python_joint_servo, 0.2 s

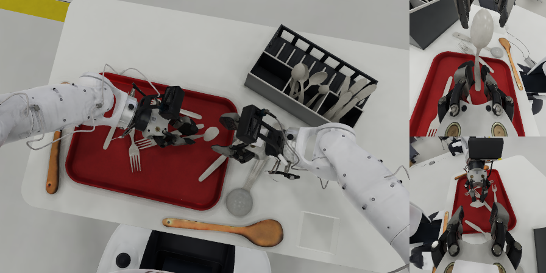R joints -32 -49 1 -77 -38 -43 -8, 376 -10 164, 0 95 -32, 98 -7 -21, 61. L joints 19 -64 39 -56 36 -40 43, 369 53 98, -8 -92 -37, -97 -2 24, 15. Camera 227 -11 998, 16 4 -99, 22 -98 0
right.servo_j([-0.558, -0.850, 0.019, -1.351, -0.657, -0.749, -0.143])
right.gripper.move(0.061)
left.servo_j([0.324, -1.118, 0.677, -0.974, 0.625, -0.696, 0.751])
left.gripper.move(0.015)

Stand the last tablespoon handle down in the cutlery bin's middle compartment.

right.servo_j([-0.542, -0.871, -0.013, -1.338, -0.651, -0.734, -0.152])
right.gripper.move(0.062)
left.servo_j([0.325, -1.120, 0.676, -0.972, 0.626, -0.696, 0.753])
left.gripper.move(0.000)
